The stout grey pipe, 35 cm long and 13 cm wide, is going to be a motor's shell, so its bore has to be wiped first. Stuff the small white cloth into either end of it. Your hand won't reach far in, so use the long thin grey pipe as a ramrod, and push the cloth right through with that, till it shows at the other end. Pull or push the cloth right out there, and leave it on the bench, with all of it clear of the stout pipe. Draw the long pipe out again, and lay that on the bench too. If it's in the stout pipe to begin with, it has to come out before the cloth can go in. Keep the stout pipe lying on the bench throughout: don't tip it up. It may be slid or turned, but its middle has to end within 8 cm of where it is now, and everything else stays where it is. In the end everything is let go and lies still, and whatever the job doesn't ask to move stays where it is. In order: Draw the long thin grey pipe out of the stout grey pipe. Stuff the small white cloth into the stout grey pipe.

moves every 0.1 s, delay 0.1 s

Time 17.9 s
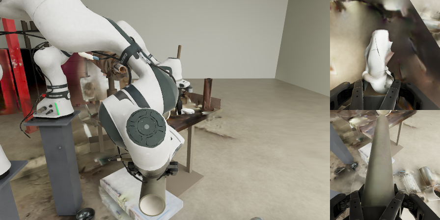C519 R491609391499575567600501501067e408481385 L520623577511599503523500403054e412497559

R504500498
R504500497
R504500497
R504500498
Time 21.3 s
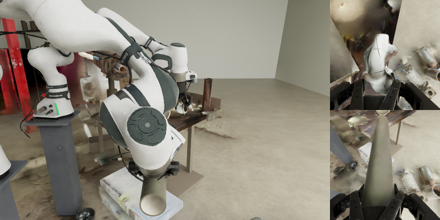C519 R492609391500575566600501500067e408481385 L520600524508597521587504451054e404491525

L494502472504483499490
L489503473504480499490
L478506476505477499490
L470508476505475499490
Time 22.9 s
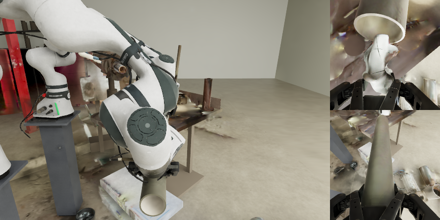C519 R491609391500575566600501500067e408481385 L495610509495594535599500516054e394491509

L487496490499495501490
L487496490499495501490
L489496490498496501490
L492495491498498501490
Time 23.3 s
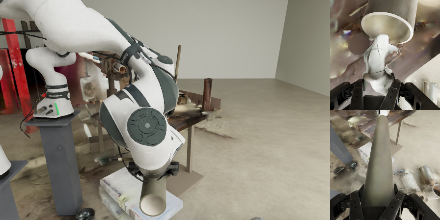C519 R491609391500575566600501500067e408481385 L492611509493593535598499522054e393490509

L494494492
L496493492
L497494492
L497494491
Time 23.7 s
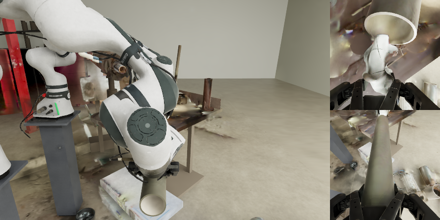C519 R491609391500575566600501500067e408481385 L491611509493593535597499523054e393489508

L497495492
L497496495
L497498497
L498500499
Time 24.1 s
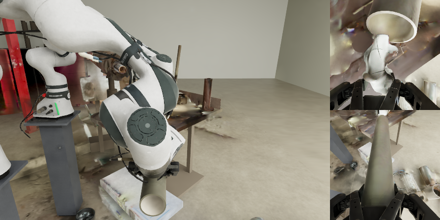C519 R491609391500575566600501500067e408481385 L490609507493594534597499523054e392489508

hold
hold
hold
hold
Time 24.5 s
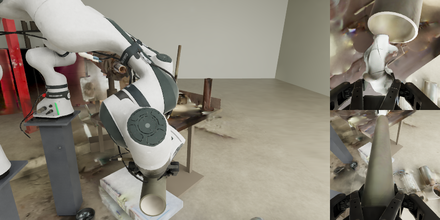C519 R491609391500575566600501500067e408481385 L490609506492594534597500524054e392488509

hold
L502504513500502500490
L504506527500503500490
L506508540500505500490
L508507546500507499490
L507504537500507498490
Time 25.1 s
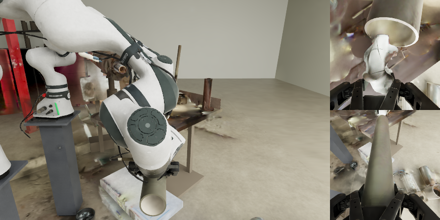C519 R491609391500575566600501500067e408481385 L489611513490594534598502522054e393488510

L506501532500508497490
L505499527500508497490
L504498526501508497490
L504498524501508497490
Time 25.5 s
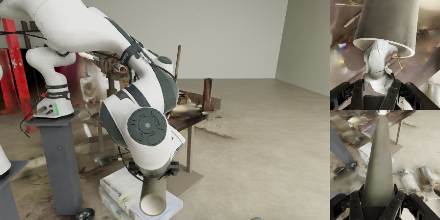C519 R491609391500575566600501500067e408481385 L490613521491594533598503517054e394487512

L504499522501507497490
L503499519501505497490
L503499517501504497490
L504499515501504497490
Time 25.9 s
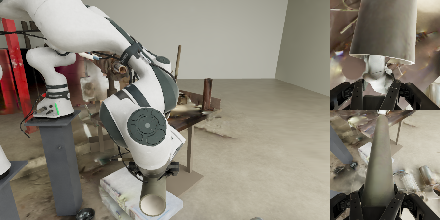C519 R491609391500575566600501500067e408481385 L489614527493594533599503513054e394485514

L504499515501504497490
L505500515502504497490
L505499514502504497490
L506498511502503497490
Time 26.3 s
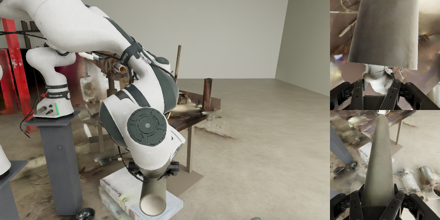C519 R491609391500575566600501500067e408481385 L488615529493594533599503511054e394485515

L506497508501503497490
L507496507501503497490
L507496507501503497490
L507496506501503497490
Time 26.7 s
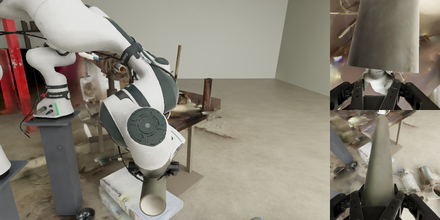C519 R491609391500575566600501500067e408481385 L488615531494594533599503510054e394484515

L505497505501502497490
L503498504
L501499502
hold
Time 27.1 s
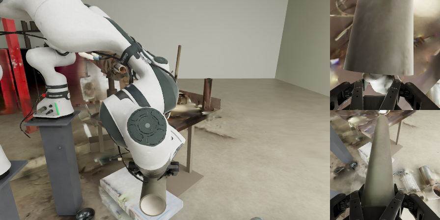C519 R491609391500575566600501500067e408481385 L490614532497594534600500508054e394484516

hold
hold
hold
L500500499500500500518
L500500499500500500518
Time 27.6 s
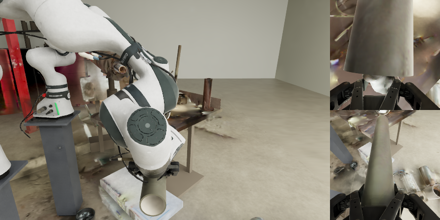C519 R491609391500575566600501500067e408481385 L490614532497594534600500508054e393483516

L500500499500500500518
L500500499500500500511
hold
hold
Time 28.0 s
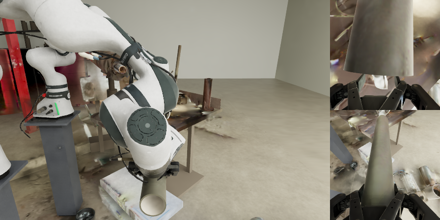C519 R491609391500575566600501500067e408481385 L490614532497594534600500508072e393483516

hold
hold
hold
hold
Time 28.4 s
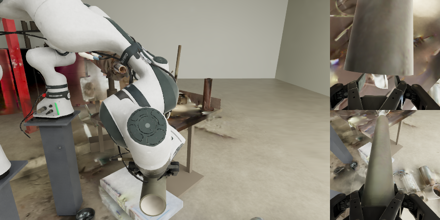C519 R491609391500575566600501500067e408481385 L490614532497594534600500508072e393483516

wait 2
L501489495
L501477491
L501469479
L499465470
L498469470
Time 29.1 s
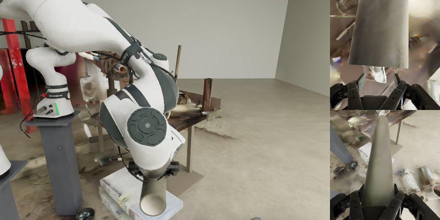C519 R491609391500575566600501500067e408481385 L491609529499594533600499507072e391481516

L500465481500499502500
L502460494499499502500
L504453503498499501500
L502462506
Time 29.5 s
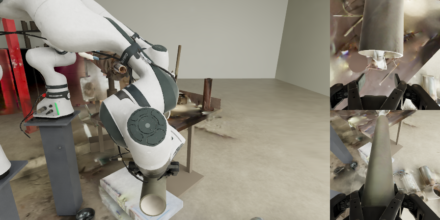C519 R491609391500575566600501500067e408481385 L491601522499595532600499506072e388478515

L501460506498500502508
L500460506497501503508
L501456506496502503506
L501464505497502503500
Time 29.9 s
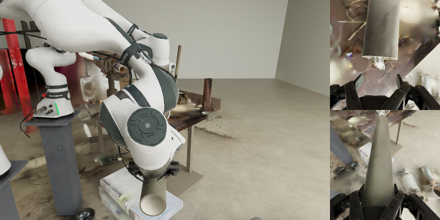C519 R491609391500575566600501500067e408481385 L492587523500596528600498507080e385472520

R500500509 L501462510497503503500
R500500518501500500490 L501461515497503503500
R500500527 L502458520497504502500
R500500523 L502466516498503502500
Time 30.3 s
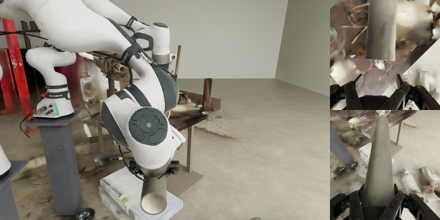C519 R492609393499575566600501501067e408481386 L493576526500597525600498505080e382467525

R499501527501501500490 L500469522498503502500
R499501531 L498471528498504503500
R499501536501503499490 L498471535498505503500
R499501528500503499490 L497478528498504503500
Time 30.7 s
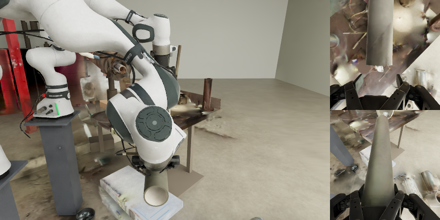C519 R492609401497573568600501503067e409481387 L494567533501598522600498503080e379464530

R498499530500503499490 L495480531498505503500
R497498531500504500490 L494483534499505502500
R497497534500504500490 L493484540499506502500
R497497527499504500490 L493488532499505502500
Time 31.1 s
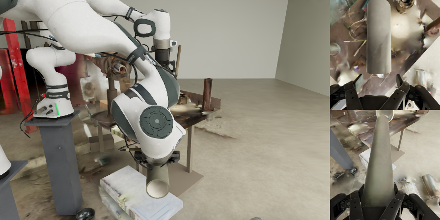C519 R492610410497571570600501504067e409481389 L494561544502598520600499499080e378461534

R496496529499504499490 L493487533498505502500
R496495531499504499490 L493486535498506502500
R496495534499504499490 L493485540498506502500
R495495527499503499490 L494488532499505502500
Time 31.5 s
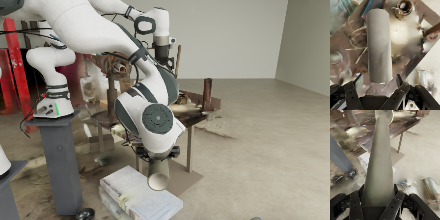C519 R493610420497570571600501503067e409481392 L493558555502598519600499495080e376460539

R495495525499503500490 L494487533499505502500
R495495523499504500490 L494486534499506502500
R496495523499504499490 L494484539498506502500
R496496517499504499490 L494487531498505502500
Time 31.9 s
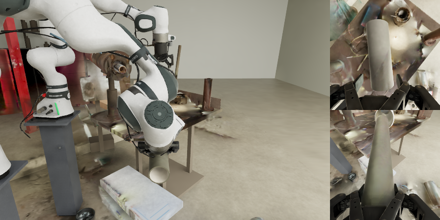C519 R493610428496569572600501504067e409480394 L493555566502598518600499491080e375458543

R495496511498504499490 L494486533498505502500
R495496504498504500490 L494486530498505502500
R495496500498504500490 L495487529498505502500
R496496499498504499490 L495487526498505502500
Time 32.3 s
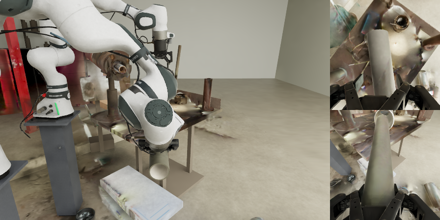C519 R493610432497569572600501504067e409480395 L491551577503599517599499487080e374457546

R496496499498504499490 L497489518498504502500
R496496500498503499490 L498490514498503502500
R496496501 L499491510498503502500
R497498502 L500491509498502502500
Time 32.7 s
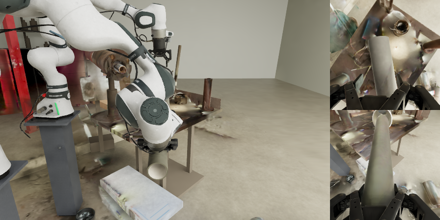C519 R492609431499570572600500501067e408478396 L490549584503599516599499484080e373457548

L501491508498502502500
L501491507498502501500
R502502498 L501491507498502501500
R502502498 L501491506497502501500
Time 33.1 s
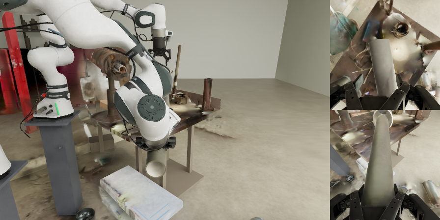C519 R491608432500570571600500500067e407477396 L490548588503599516598499482080e373457549

R502502498 L502491506497502501500
R502502499 L502492503497501501500
R502501500 L503493500
R502501501 L503494497
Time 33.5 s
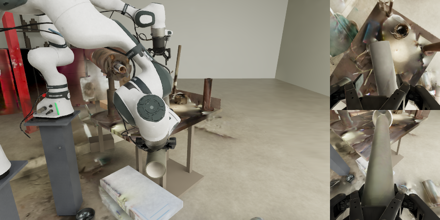C519 R491608431500571571600500500067e407477396 L489548590504599516598499481080e373456550

R502501501 L503494496
R502501501 L503494496
R502501501 L503494496
R502501500 L503496497
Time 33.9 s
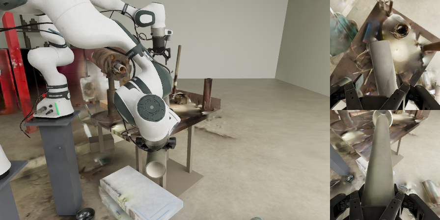C519 R491608431500571571600500500067e407477396 L489547590504599514598499481080e373456550

R502501500 L503498499
R502501500 L503501500
R501502500 L502503501
L502503501
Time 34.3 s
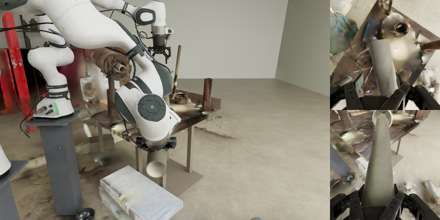C519 R491608431500571571600500500067e407477396 L490545589503599513598499481080e373457550

L501502500
hold
hold
hold
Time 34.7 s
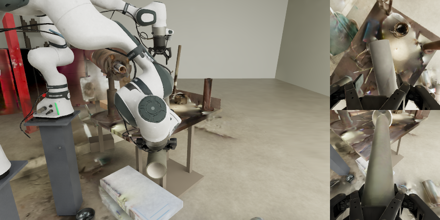C519 R492609431500571571600500500067e407478397 L490546590503599514598500481080e374457550

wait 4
R499502513499499500490
R499505525497499500490
R499505539497499500490
R500505548497500500490
R500504539497501501490
R499504534497502501490
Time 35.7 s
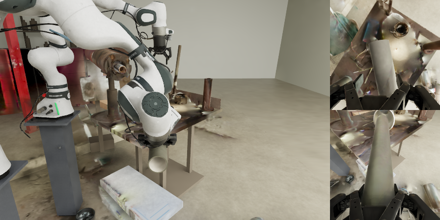C519 R491609442498571570600499503067e407478400 L490546590503599514598500481080e374457550

R500504527497503501490
R501504522497504501490
R501503517498504501490
R501503515498503501490
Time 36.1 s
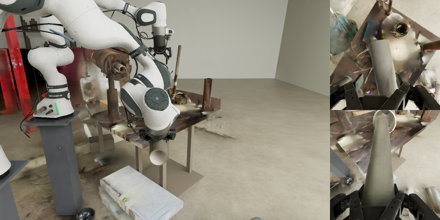C519 R491609451497572570600500504067e407478404 L490546590503599513598500481080e374457550

R501503514498503500490
R501503512497503500490
R502503512497503500490
R501503511497503500490
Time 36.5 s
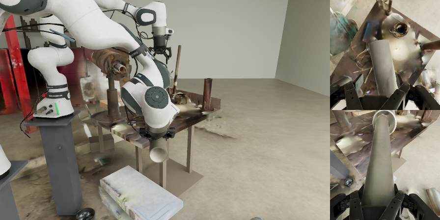C519 R491609455497572570600500504067e407478405 L490546589503599513598500481080e374457550

R501503511498503500490
R502503510498503500490
R502503508498503501490
R502503505498503501490
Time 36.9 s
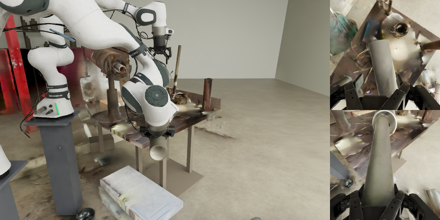C519 R491609458497572570600500504067e407478406 L490546589503599513598500481080e374457550

R503503503498503500490
R503503501498503500490
R503503501498503500490
R503503501498503500490
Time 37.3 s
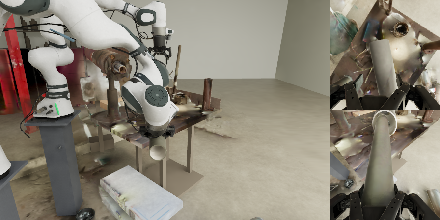C519 R490610459497572569600500504067e407478407 L490546589503599513598500481080e374457550

R502502501498502500490
R501501501
hold
hold
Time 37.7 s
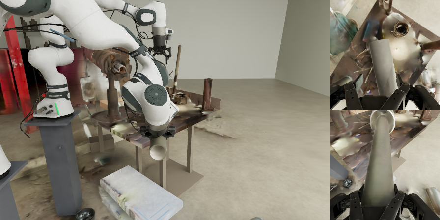C519 R491610459499573568600500502067e408478407 L490546589503599513598500481080e374457550

hold
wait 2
R499500514
R499500529
R499500530
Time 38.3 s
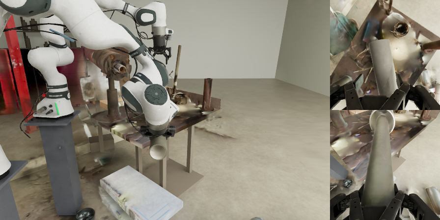C519 R491610461499573568600500501067e407478407 L490546589503599513598500481080e374457550

R499500539
R501500543
R503500541
R505501544
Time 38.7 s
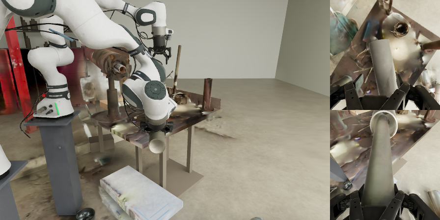C519 R489610472498574567600501502067e407478411 L490546589503599513598500481080e374457550

R506501546
R507501543
R508502545
R508502546
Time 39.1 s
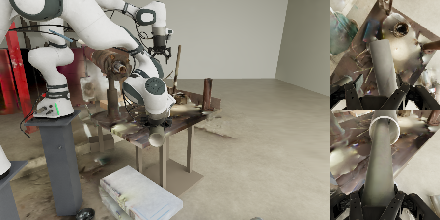C519 R488610485498574567600501502067e407480416 L490546589503599513598500481080e374457550

R509502544
R509502546
R509502547
R509502545500501499490
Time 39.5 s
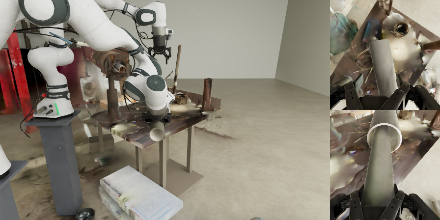C519 R488610498498574567600501502067e408483421 L490546589503599513598500481080e374457550

R509502546
R510502548
R510502545
R510504546
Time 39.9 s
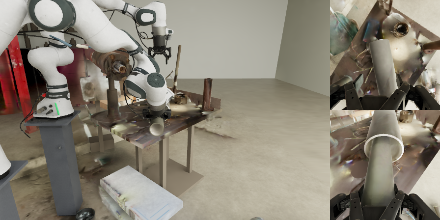C519 R488609511498574568600502501067e408486427 L490546589503599513598500481080e374457550

R510505547
R511506537
R511507535
R512508533
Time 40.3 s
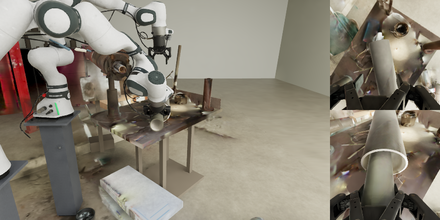C519 R487609524497573568600502502067e408490432 L490546589503599513598500481080e374457550

R513507524
R513507524
R512507523
R512507522
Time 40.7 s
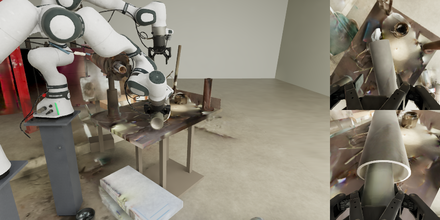C519 R487610532497573568600503502067e409494436 L490546589503599513598500481080e374457550

R511506518
R511506516500500497490
R511506513
R511506512
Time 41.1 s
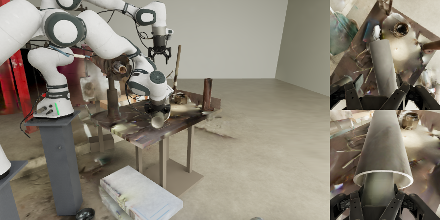C519 R487611536497573568600503502067e409496438 L490546589503599513598500481080e374457550

R511506513
R510506513
R510505514
R509505512
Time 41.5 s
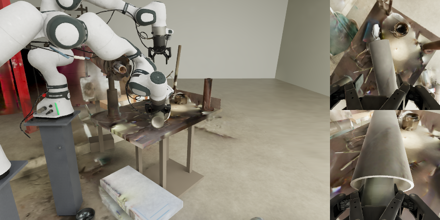C519 R488611539497573568600503502067e409498439 L490546589503599513598500481080e374457550

R509505509
R510505506
R510505504
R510504503
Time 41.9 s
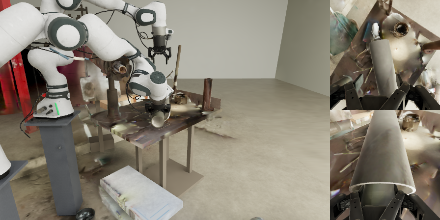C519 R487612541497573569600503502067e409499440 L490546589503599513598500481080e374457550

R508504502
R505503502
R502502502
hold
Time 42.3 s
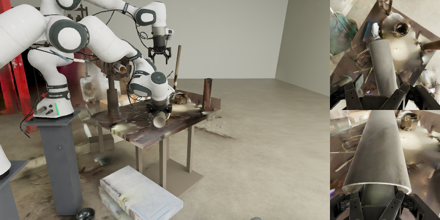C519 R490613541499573568600500501067e410501441 L490546589503599513598500481080e374457550

hold
hold
hold
hold
